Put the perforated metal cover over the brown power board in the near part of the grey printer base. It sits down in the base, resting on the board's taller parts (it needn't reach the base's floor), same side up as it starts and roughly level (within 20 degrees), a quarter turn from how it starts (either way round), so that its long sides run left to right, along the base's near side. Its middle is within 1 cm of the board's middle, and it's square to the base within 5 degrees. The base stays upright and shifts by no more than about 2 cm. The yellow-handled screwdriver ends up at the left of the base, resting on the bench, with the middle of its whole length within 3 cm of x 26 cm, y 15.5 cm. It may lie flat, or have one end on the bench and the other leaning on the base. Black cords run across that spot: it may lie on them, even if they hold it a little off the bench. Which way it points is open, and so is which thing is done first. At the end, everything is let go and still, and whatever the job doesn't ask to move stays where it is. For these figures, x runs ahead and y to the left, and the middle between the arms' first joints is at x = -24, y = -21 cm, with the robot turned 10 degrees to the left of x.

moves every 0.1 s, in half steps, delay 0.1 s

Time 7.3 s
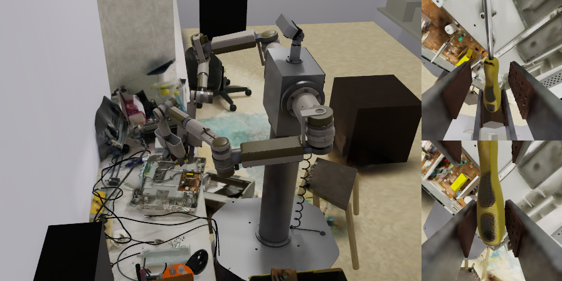C534 R473803651491599488434503575029 L464802642522595521432499574032

L500502500500500500478
L500500500500500500483
L500500500500500500483
L500500500500500500483
R500500502500500500524
R500500502500500500524 L500500500
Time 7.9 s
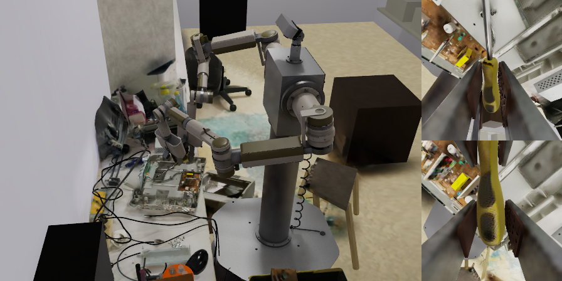C534 R473803651491599488434503575033 L464802642522595522432499573018

R509500507500500500516 L491500493
R517500514 L483500486
R517500534500512500500 L472500461500502500490
R515500550502524500500 L464500442500506500490
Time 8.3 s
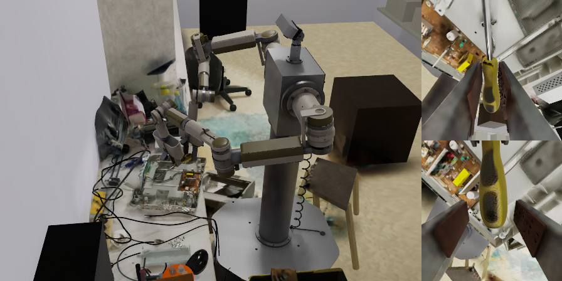C534 R475802653491599488436503576052 L462803639522595521432499574018

R477502550504544500500 L474502415500512500490
R440500540502560500500 L486502396500518500490
R430500537504564500460 L493502387500522500490
R434500535504564500460 L495500389500522500490
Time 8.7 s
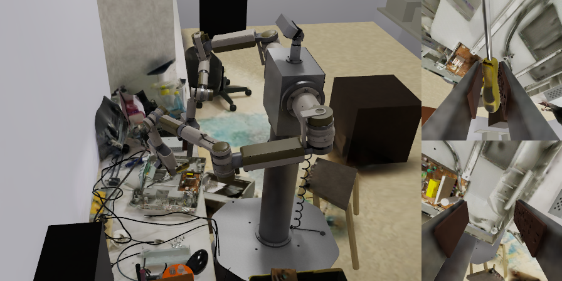C534 R469803663488599494467502594043 L457803622525595519441499581018

R438498534504564500468 L495500389500520500490
R442498534504564500483 L495502389500520500490
R446498535504564502500 L495502387500522500490
R448500535504564500500 L497500389500522500490
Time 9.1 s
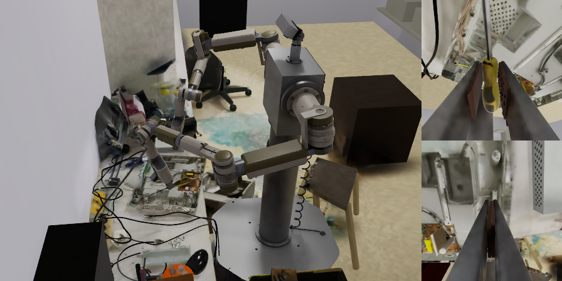C534 R456803671487599503517499599000 L457803598528595515456499590018

R450500535504562500500 L497504391500520500490
R450498533504564500500 L497508391500520500490
R452498533504564500500 L497530409500516500490
R452498533504564500500 L497552429500512500490
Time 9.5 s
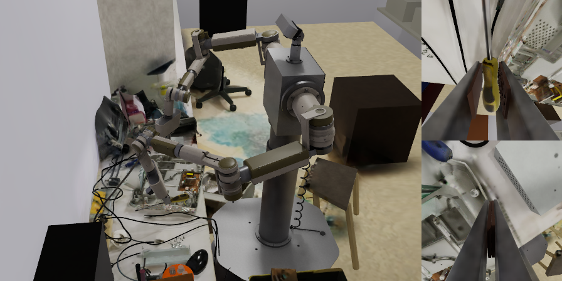C534 R446803678490599512561496579000 L456805576529595510472499596018

R452500533504564500500 L502562460500508500490
R452500533504564500500 L502566484
R452502533504564500500 L502552496
R452506533504564500500 L502534500
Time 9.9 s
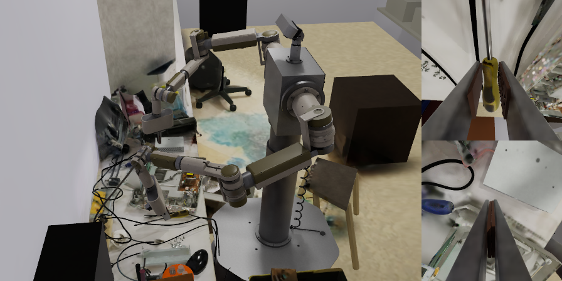C534 R436803686498598518592495540000 L456817567530595508475499597017

R459522528502556500500 L502522502
R466538523502546500500 L500518500
R480538514502526500500 L500510500500500500523
R496530504500508500500 L502504500500500500523
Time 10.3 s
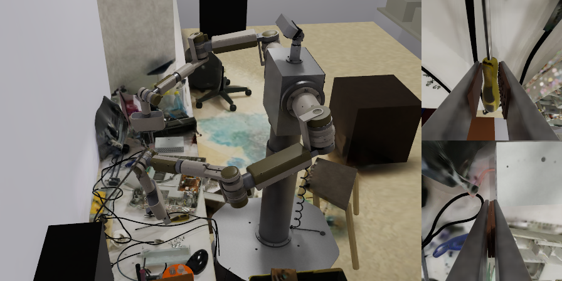C534 R427807692504598520600495503000 L456822568530595508476499597022

R502516500 L500502500500500500513
R502504502
hold
hold
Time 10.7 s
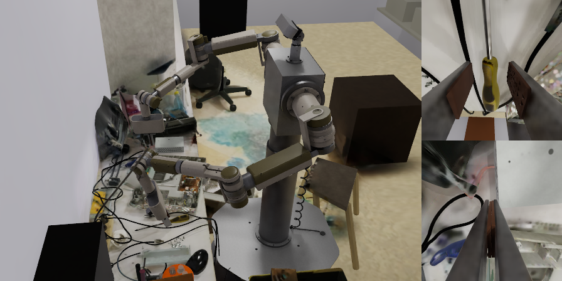C534 R427810692505598519600495501000 L456822568530595509476499597039

R494510503 L500488500
R489520507 L500476500
R493536505 L500448500
R496546502 L500422502
R508536503 L494406518501510506460
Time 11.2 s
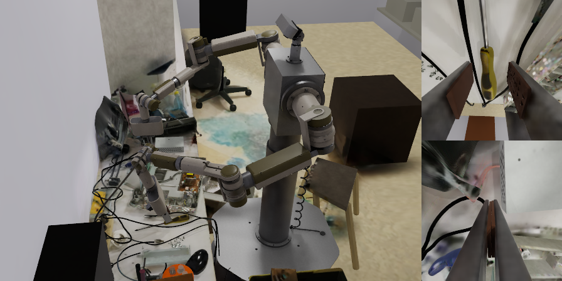C534 R425815693505598519600495500000 L457815569530595508476499597039

R518522500500498500500 L492402535505520511460
R523508494494496499500 L491430569512536519481
R525502490488496499500 L488460595515550528500
R527498489482494498500 L491486608517556530500
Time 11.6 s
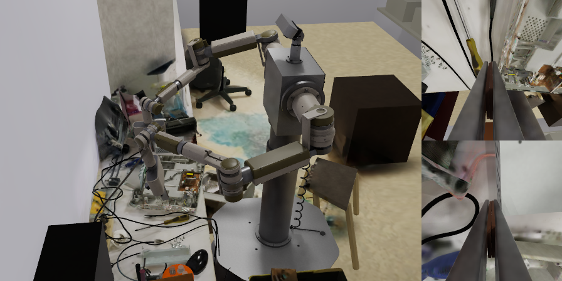C534 R429819691504599517600495503000 L455798579521597509496492600000

R531498487480492498500 L489500611517556530500
R540498486484486498500 L491504612517556528500
R546498485486482499500 L490504614517558528500
R550500485492478499500 L490504614517556530500
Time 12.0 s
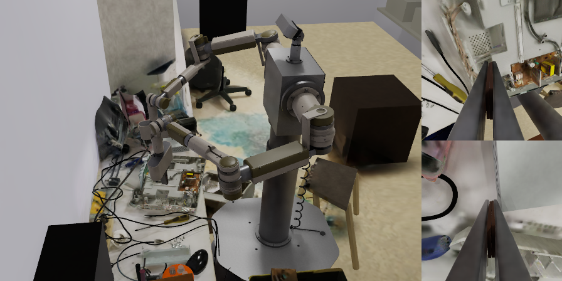C534 R437819687505600504599495512000 L452797602504598517540483590000

R552500487496476500500 L492506614517556530500
R541490488498478500500 L492506614517556530500
R531480491500482500500 L492506614517554528500
R520458500498490500500 L492508614517548526500
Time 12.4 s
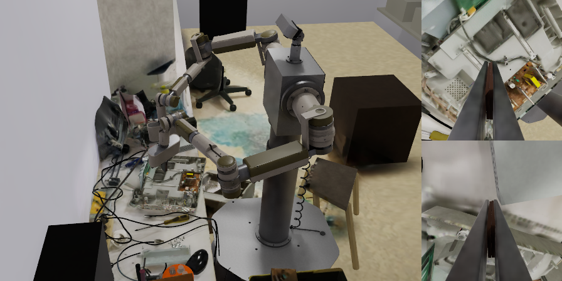C534 R447818684505600501596495528000 L449798626491595531577487562000

R513440509496494500500 L492512614517542526500
R536460542492494501500 L492516614520534522500
R568486565486490503500 L490518614522528518500
R580500583484490500500 L489522611522520516500
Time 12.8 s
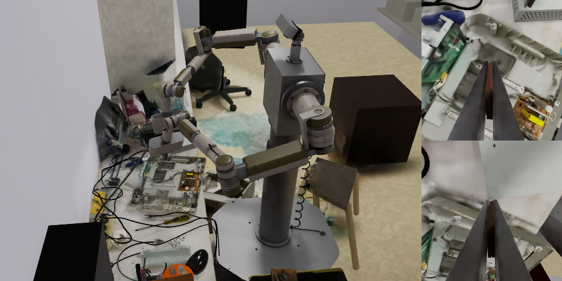C534 R453809688504600497594497534000 L447801650486587548594496535000

R580500583484490498500 L491524612525514513500
R582500581484490498500 L491528612525508509500
R582500581484492500500 L489530611525502507500
R573502572488494501500 L492526602523500506500
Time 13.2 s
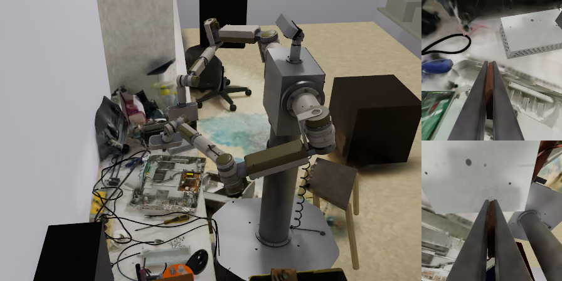C534 R470809704505599485591502542000 L443806674483575564597500526000

R562506563490494499500 L493524588522500504500
R532518537494496499500 L496518560514500501500
R510526517 L500510538508498501500
R504516502 L500504518
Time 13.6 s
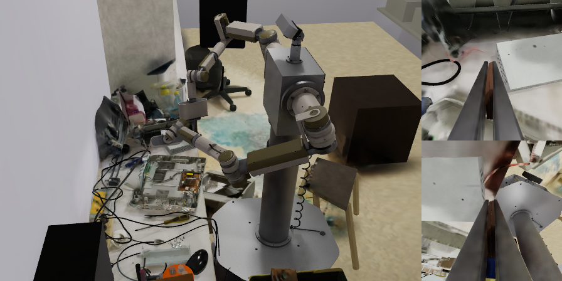C534 R481811714506597479589504545000 L442810689480565573596500526000

R504504500 L501502506
hold
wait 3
R500504504504500502500 L498506504
R499506506510500505500 L495512508
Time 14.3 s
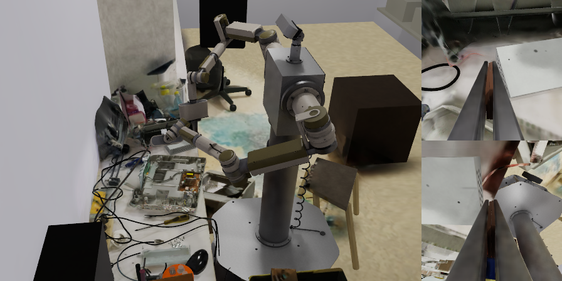C534 R481813715506598479589504545000 L441810691479564574596500527000

R501518506512500505500 L497524512
R501530506513500507500 L497536512
R502532504508500503500 L499542508
R504530498 L502544504
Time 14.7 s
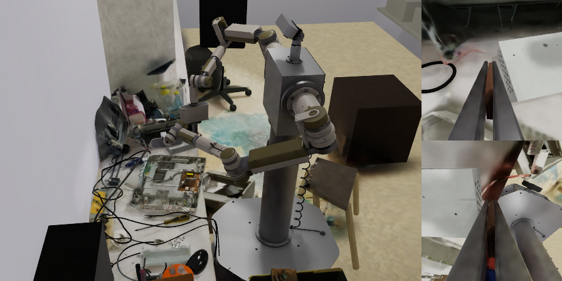C534 R480817716501599487589505545000 L441816692480564574596500526000

R502518500 L502536502
R502506500 L502526502
R494500495 L508512505
R489500493 L514502505
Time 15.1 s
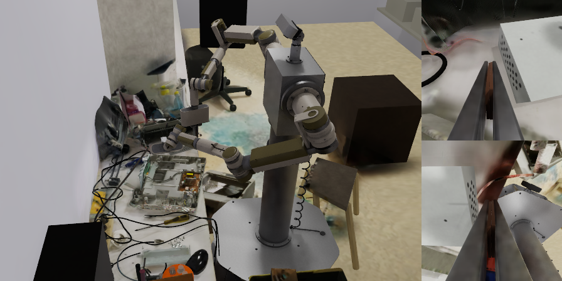C534 R481820716502599487589504545000 L441823693479564574596500527000

R489500493 L510500505
R492500495 L508500503
R494500497 L508500503
R494500497 L506500503
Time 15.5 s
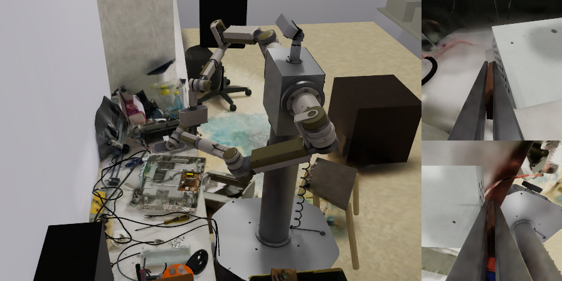C534 R479820715502599488589504545000 L443822695480564574596500526000

R494500497 L508500505
R494500497 L510502503
R494498495 L512502505
R492498495 L512500505
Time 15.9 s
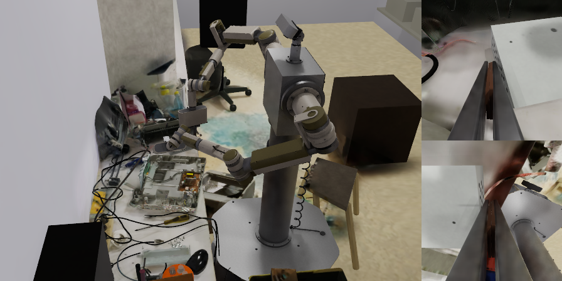C534 R479821715503599488589503545000 L443823694478564574596500528000

R494494497 L508494503
R498490500 L504492502
R498480500 L504482502
R496472500 L504474502
